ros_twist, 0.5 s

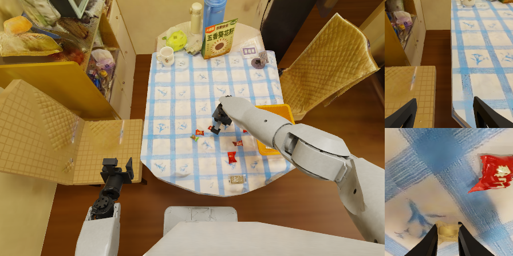R 607 -102 17, 7 -4 -100, 50 87 0, 21. L 348 344 188, 89 0 -47, 0 -100 0, 61. Base. Head 0 66. Camera 161 59 959, 40 0 -92, 0 -100 0

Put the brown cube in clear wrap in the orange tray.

right_twist: {linear: {x: 0.002, y: -0.061, z: 0.122}, angular: {x: 0.01, y: 0.00, z: -0.01}}
right_gripper: {position: 0.015}
left_twist: {linear: {x: 0.000, y: 0.000, z: 0.000}, angular: {x: 0.00, y: 0.00, z: 0.00}}
left_gripper: {position: 0.061}
cmd_vel: {linear: {x: 0.000, y: 0.000}, angular: {z: 0.000}}
head: {pan: 0.00, tilt: 0.00}
